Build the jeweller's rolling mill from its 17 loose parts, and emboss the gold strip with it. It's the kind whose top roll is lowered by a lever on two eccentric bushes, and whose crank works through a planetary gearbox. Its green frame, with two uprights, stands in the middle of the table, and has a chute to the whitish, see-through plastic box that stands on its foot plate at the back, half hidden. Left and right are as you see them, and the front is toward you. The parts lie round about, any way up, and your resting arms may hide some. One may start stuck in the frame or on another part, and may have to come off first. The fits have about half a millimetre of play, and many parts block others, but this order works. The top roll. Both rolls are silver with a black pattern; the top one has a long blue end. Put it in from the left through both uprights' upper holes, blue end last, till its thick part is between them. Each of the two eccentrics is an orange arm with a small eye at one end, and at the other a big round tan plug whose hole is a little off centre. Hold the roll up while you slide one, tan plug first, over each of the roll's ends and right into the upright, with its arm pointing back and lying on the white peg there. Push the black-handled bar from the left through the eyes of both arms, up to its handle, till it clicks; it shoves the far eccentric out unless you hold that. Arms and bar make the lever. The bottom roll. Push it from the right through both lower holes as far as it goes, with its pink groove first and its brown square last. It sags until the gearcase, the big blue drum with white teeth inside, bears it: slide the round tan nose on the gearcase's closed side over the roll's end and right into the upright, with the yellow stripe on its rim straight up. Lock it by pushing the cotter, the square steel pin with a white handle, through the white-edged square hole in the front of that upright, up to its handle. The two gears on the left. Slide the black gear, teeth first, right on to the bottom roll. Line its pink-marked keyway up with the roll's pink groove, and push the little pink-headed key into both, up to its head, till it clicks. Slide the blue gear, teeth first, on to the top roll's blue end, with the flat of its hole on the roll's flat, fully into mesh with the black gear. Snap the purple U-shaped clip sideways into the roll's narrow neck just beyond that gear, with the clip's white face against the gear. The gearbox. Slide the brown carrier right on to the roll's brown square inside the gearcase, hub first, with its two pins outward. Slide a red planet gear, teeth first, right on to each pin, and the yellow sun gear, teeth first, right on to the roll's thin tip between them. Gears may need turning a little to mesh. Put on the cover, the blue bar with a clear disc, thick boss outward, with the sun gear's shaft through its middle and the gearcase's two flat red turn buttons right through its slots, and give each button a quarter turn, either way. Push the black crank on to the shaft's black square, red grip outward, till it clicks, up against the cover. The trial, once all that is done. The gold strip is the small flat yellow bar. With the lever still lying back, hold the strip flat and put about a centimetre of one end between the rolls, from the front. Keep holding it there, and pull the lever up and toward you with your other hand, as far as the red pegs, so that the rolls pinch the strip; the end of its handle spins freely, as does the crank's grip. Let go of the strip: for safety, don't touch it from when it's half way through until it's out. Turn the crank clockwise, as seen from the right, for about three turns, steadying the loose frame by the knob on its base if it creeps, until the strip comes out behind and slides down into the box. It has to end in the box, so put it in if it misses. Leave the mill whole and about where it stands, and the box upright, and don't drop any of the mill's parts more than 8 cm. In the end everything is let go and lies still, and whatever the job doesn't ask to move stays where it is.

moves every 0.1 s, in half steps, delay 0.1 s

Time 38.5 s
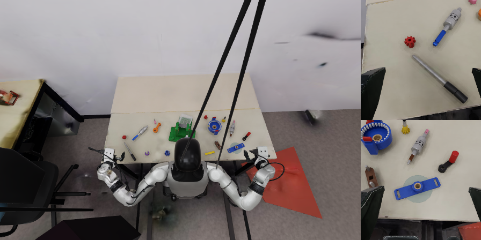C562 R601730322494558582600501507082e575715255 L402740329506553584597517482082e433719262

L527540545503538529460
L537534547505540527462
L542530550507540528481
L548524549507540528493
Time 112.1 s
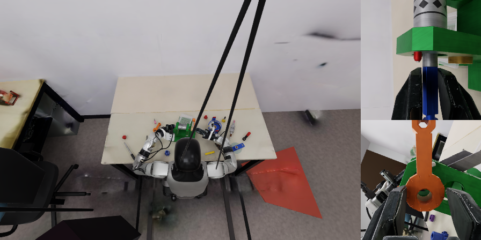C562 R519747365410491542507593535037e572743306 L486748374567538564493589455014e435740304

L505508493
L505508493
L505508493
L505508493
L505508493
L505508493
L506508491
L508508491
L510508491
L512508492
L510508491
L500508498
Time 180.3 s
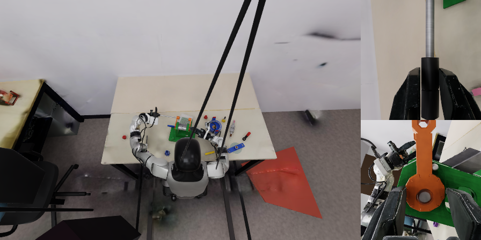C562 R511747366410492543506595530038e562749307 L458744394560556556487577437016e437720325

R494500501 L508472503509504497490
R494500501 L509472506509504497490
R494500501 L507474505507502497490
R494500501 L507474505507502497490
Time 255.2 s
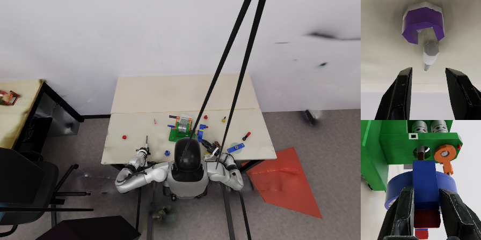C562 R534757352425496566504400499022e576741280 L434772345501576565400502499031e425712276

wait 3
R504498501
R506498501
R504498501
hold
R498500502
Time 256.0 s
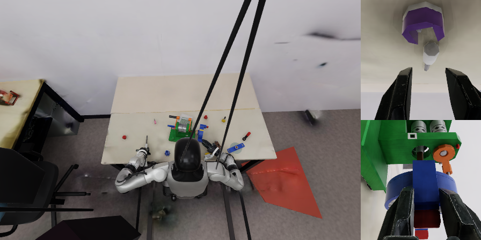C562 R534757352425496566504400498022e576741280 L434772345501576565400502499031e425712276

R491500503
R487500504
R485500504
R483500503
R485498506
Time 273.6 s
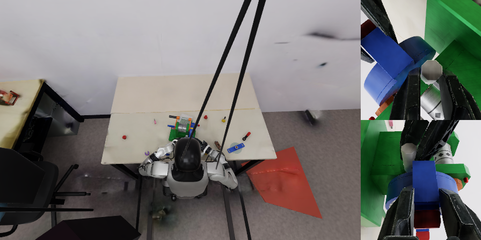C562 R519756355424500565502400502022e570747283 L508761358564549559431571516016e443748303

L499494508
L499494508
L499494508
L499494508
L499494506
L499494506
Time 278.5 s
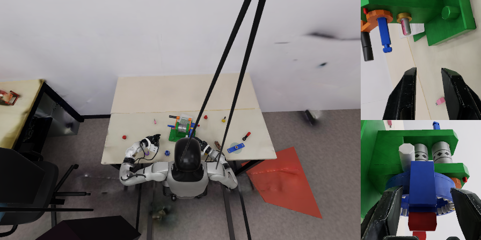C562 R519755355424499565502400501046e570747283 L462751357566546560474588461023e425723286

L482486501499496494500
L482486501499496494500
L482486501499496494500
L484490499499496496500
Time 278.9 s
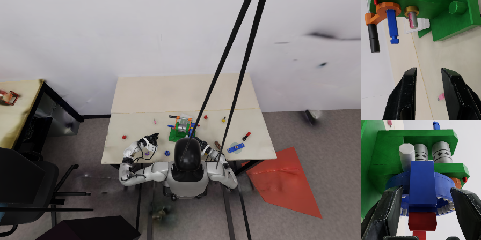C562 R519755355424499565502400501046e570747283 L459749357566543561478589461023e425723285

L488494500
L492496499
L494498499
L496498499
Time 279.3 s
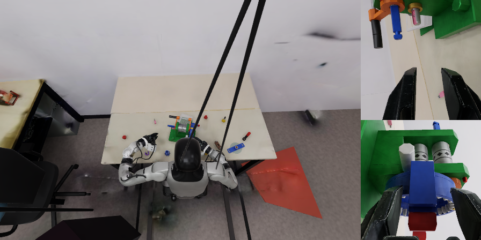C562 R519755355424499565502400501046e570747283 L458748358566542562480590460023e425722285

L496498499
L496498499
L496498497
L496500497
L496500497
L496498499
L496498499
L496498499
L496498499
L496500497
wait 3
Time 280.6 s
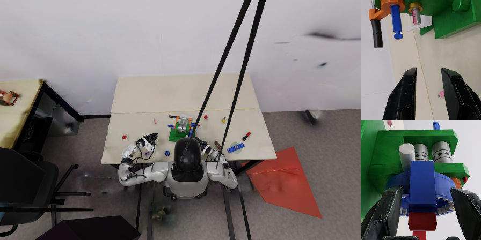C562 R519755355424499565502400501046e570747283 L458748357566543562480589460023e425722285

hold
hold
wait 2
R516500487
R533502471
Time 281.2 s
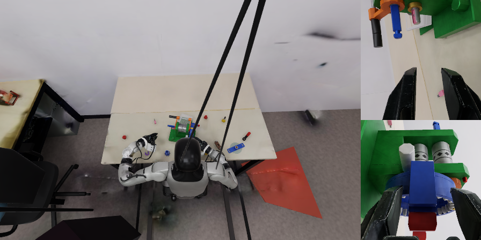C562 R519756355424500565502400502046e571746281 L458748357566543562480589460023e425722285

R545498463
R547492463
R529472471505484497507
R514452478508470491507
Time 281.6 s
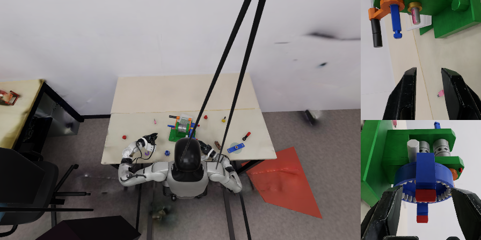C562 R527756348422502563500400502049e575741278 L458748357566543562480589460023e425722285

R499440482508462489500
R493442481506462487500
R485452481507462483500
R479456480507462481500
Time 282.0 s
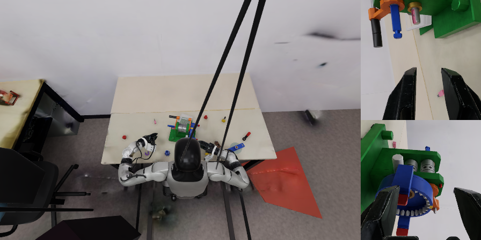C562 R525747344410508542490401497053e582733284 L458748357566543562480589460023e425722285

R471466481508464479500
R463472479508466479500
R457484476508468475500
R455492476509470473500
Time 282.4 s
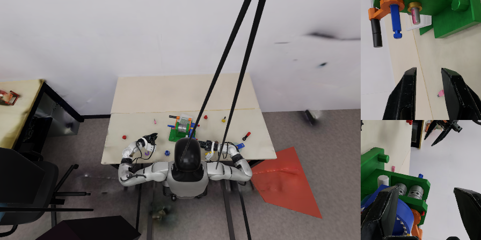C562 R518741341404520521477404486053e585728293 L458748357566543562480589460023e425722285

R462500475509472471500
R468504476509474469500
R478512476512474467500
R482516477512476467500
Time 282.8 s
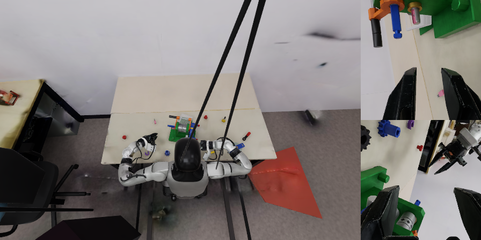C562 R510741336407537506463411473053e585725301 L458748357566543562480589460023e425722285

R488522478512476467500
R492524478514478468500
R495526481514478466500
R497528481516480466500
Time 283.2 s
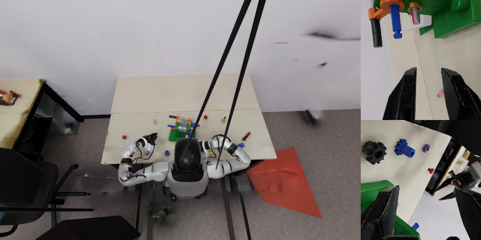C562 R508746331417556497450424458053e583723309 L458748357566543562480589460023e425722285

R494530487516480466500
R491532490518482467500
R488532500518482467500
R487534504518484465500
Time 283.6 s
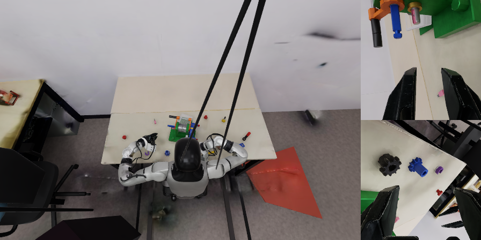C562 R506751328431572494443441443053e579722317 L458748357566543562480589460023e425722285

R484534511520484465500
R483536515520486465500
R480536523522488465500
R479538527523488463500
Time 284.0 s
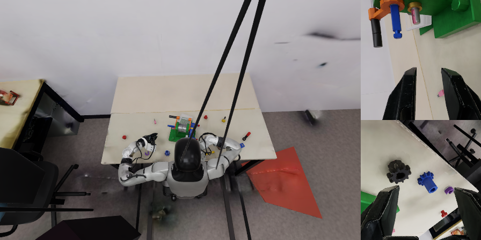C562 R502756328446584496441459430053e572722326 L458748357566543562480589460023e425722285

R477534530522490465500
R481532529521492469500
R485524530519496475500
R487518530515496482500
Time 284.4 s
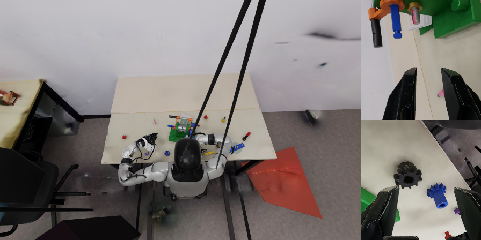C562 R498762331464593503442480421053e560721334 L458748357566543562480589460023e425722285

R487512530515498486500
R487508528514498488500
R486506524514498490500
R488506524512498490500
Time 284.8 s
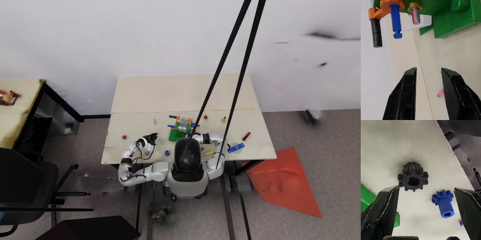C562 R496766333472596508445491417053e553721337 L458748357566543562480589460023e425722285

R487504526514500490500
R488502524511500494500
R490498521509502497500
R493494519506502499500
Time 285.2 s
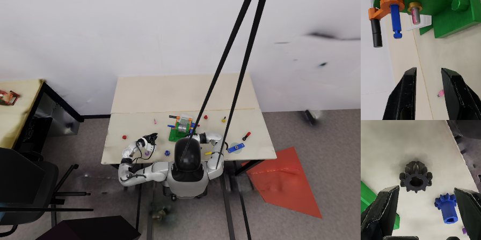C562 R495767334477597510445496416053e550721338 L458748357566543562480589460023e425722285

R493492515506502501500
R494492513506502501500
R494492513
R494492513
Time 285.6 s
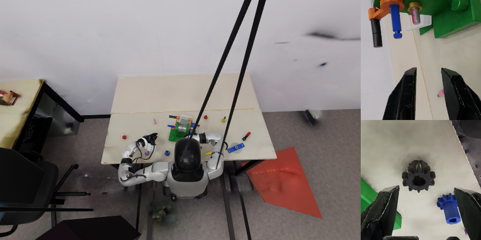C562 R495767335478597512445497416053e550721338 L458748357566543562480589460023e425722285

R494492513
R494492511
R494492511
R494492511
R494492513
R494492513
R494494511
R494494509
R494494509
R494494509
R494494509
R494494511
R494494509
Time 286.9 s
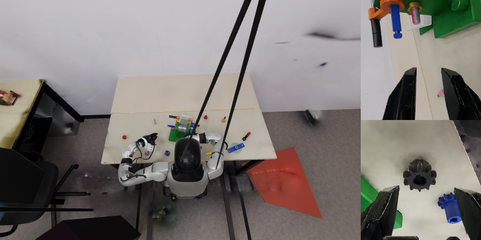C562 R495767335478597512445498417053e550720338 L458748357566543562480589460023e425722285

R495496505
R495496503
R495496503
R497496504
R497496506
R497496504
R495510507
R492522511
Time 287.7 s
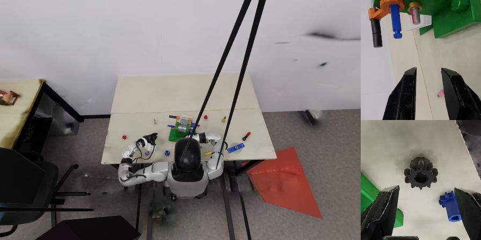C562 R494767336477597513445498417053e549721338 L458748357566543562480589460023e425722285

R490530510
R492530509
R495526507500502498500
R499516506
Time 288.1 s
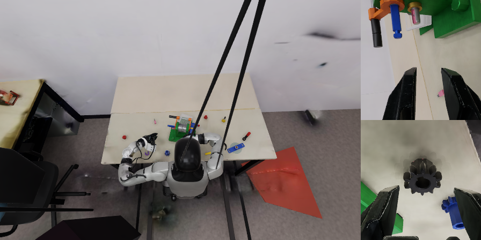C562 R493772337477596514444498417053e548724337 L458748357566543562480589460023e425722285

R497514504
R497514504
R497518504
R497518504502502500500
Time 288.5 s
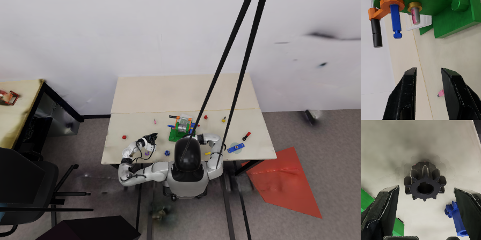C562 R492774338478597514444499417053e547725337 L458748357566543562480589460023e425722285

R498516502
R498508502500500500460
R498504502500500500460
R498502500500500500461
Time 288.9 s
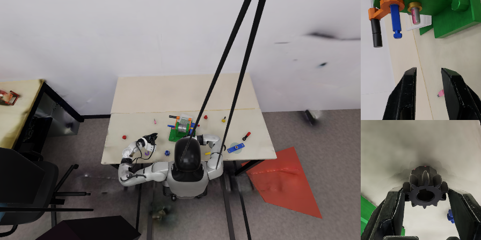C562 R492776338478596514443499418040e547726337 L458748357566543562480589460023e425722285

R498502500500500500462
R500502500500500500462
R500502500500500500462
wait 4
R500488500
R500474502
R498462500
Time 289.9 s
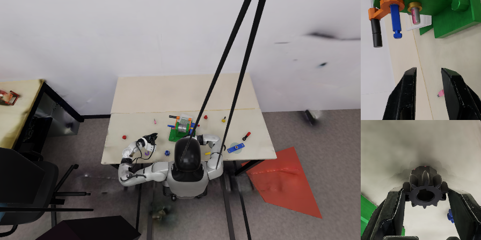C562 R492775338478596515443500418039e547726337 L458748357566543562480589460023e425722285

R496456501
R519458485487506514490
R540460468476510524490
R550460456468514531490
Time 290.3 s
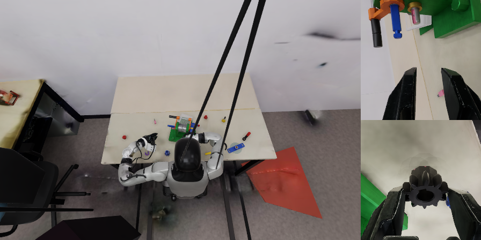C562 R495769338476596512441495420039e551722337 L458748357566543562480589460023e425722285

R541458448468510533490
R539458452468512531490
R536456455468512531490
R531456459466514531490
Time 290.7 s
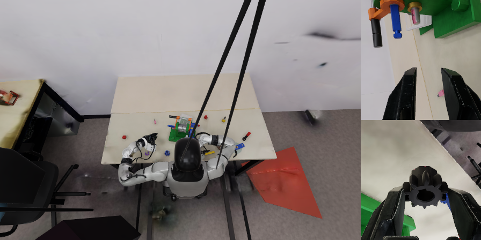C562 R505764331460592498435470430039e568722329 L458748357566543562480589460023e425722285

R531458463466516531490
R526458464466516531490
R523456470469518529490
R519456473469518527490
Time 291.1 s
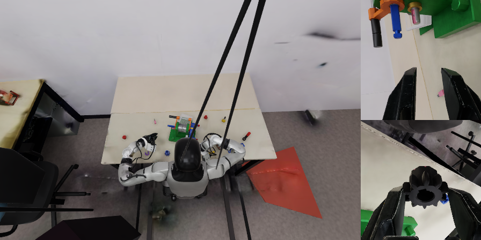C562 R513757325443581485435444449039e580719317 L458748357566543562480589460023e425722285

R516456476467520527490
R512458480467522527490
R509460483465524525490
R504460489466524523490
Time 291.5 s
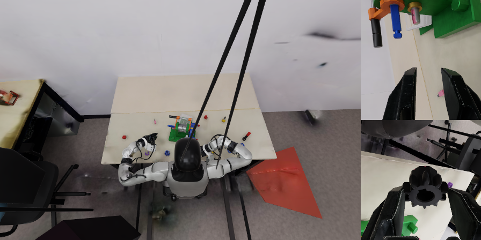C562 R516752322431570480438429467039e585716309 L458748357566543562480589460023e425722285

R502460490466526523490
R497462493464526522490
R492462497464528520490
R489462502464530520490
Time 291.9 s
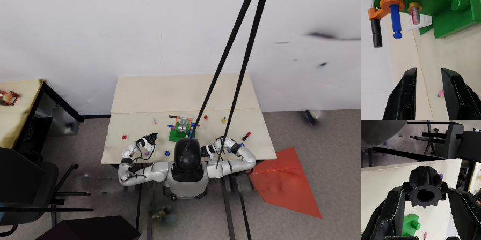C562 R517747321421557479443418491039e587712304 L458748357566543562480589460023e425722285

R489466502462530518490
R487468502462530518490
R487470504460530518490
R489474504460530518490e503492482
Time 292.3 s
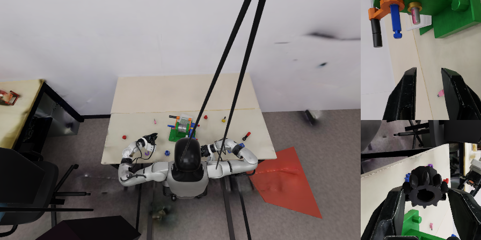C562 R516742322412545484453414520039e588709300 L458748357566543562480589460023e425722285

R491476507460530518490
R492478509463530516490
R494480513465530516490
R496486513461530516490
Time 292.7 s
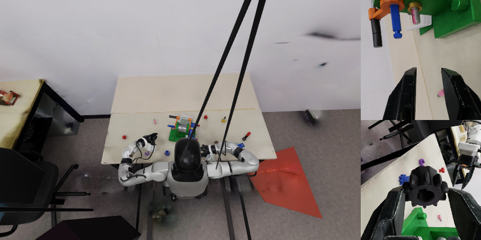C562 R515739323406534492466417545039e588707298 L458748357566543562480589460023e425722285

R498490514461530516490
R501492516461532514490
R503496519461532514490
R505502521459532513490
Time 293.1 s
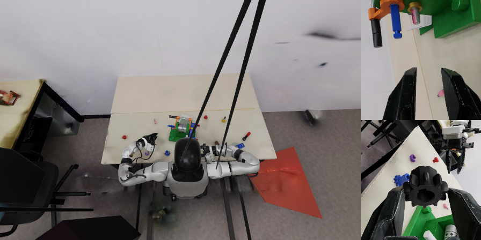C562 R515739325404527501480425563039e588706297 L458748357566543562480589460023e425722285

R506506521459530513490
R510512524459530513490
R512514526461532514490
R513522531460532511490
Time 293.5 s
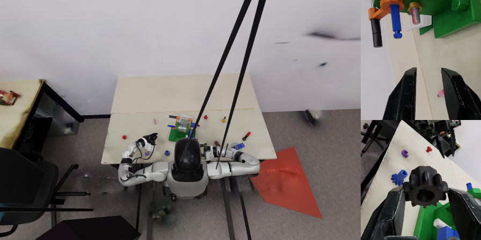C562 R516741329403521514499442581039e588707296 L458748357566543562480589460023e425722285

R513526531460532511490
R509532528458530509490
R508536526456530507490
R502540523457528503490
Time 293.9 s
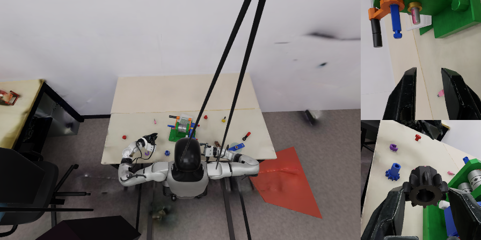C562 R518746334406520526517461591039e588710295 L458748357566543562480589460023e425722285

R497542518455526502490
R491544515455524500490
R487546514456524499490
R482548511456524497490
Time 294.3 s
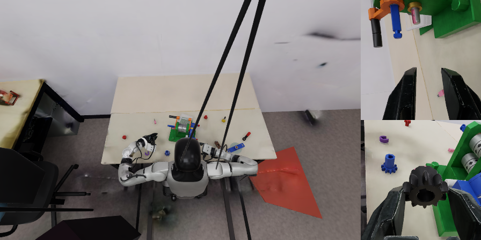C562 R517754337410527535531484594039e588715296 L458748357566543562480589460023e425722285

R481550507454522496490
R477554504452520494490
R473556502452520494490
R472554497455518492490
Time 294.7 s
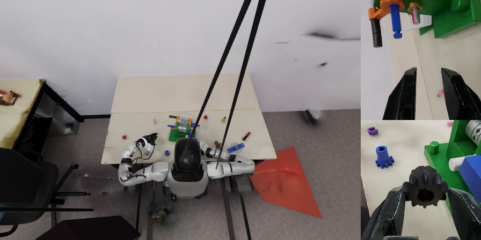C562 R513761339415537538542503591039e586720299 L458748357566543562480589460023e425722285

R475550494459514491490
R481542493467510492490
R483534491473508493490e484530511
R489530494479508494490
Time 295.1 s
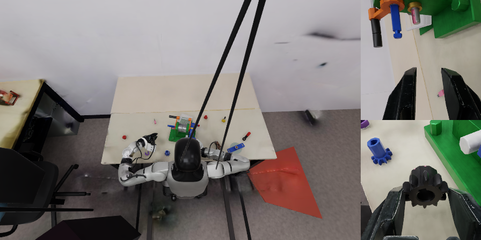C562 R509768339420548536550520584039e583727304 L458748357566543562480589460023e425722285

R490522496485506495490
R492518499487504496490
R490512498488504498490
R490514496486504498490
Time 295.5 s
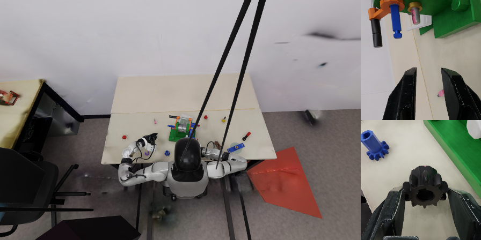C562 R507772339423554534554525581039e581731305 L458748357566543562480589460023e425722285

R489516494486504498490
R491510494490502500490
R497506493494500501490
R499502494
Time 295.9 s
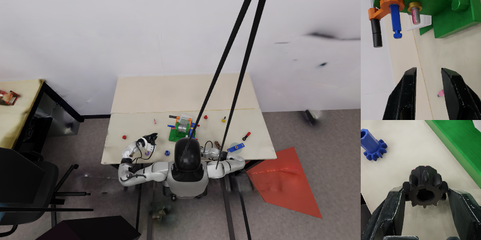C562 R505774339425557533556529578039e579733307 L458748357566543562480589460023e425722285

R497500493
R499500494
R499498494
R497498493
R497498493
R497498493
R497498493
R497498493
R499498496
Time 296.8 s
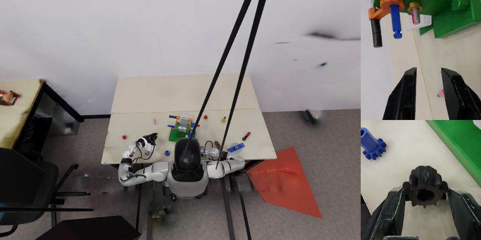C562 R505774338424557532555530578039e579733307 L458748357566543562480589460023e425722285

hold
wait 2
R500506498
R500512498
R502518500
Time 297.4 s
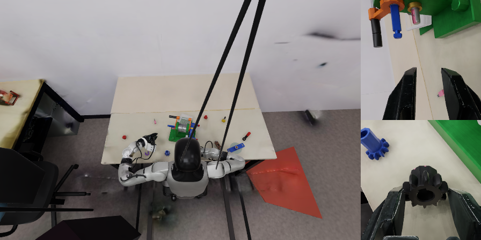C562 R505774338424557532555531577039e579733307 L458748357566543562480589460023e425722285

R500518502
R500518502
R500518502
R500512500
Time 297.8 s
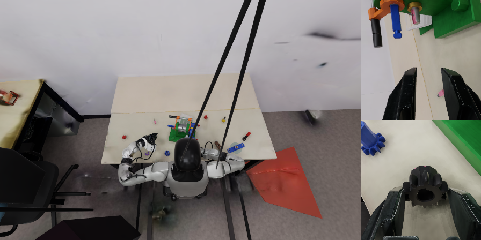C562 R505777338424557532555531577039e579734306 L458748357566543562480589460023e425722285

R500506500
hold
hold
R498500502
R497498504
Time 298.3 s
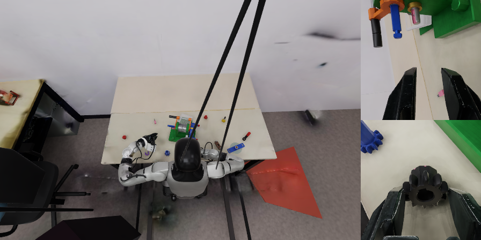C562 R505778338424557532555531577039e579735306 L458748357566543562480589460023e425722285

R499498504500500500514
R499498504500500500510
R499498504500500500508
R499498504
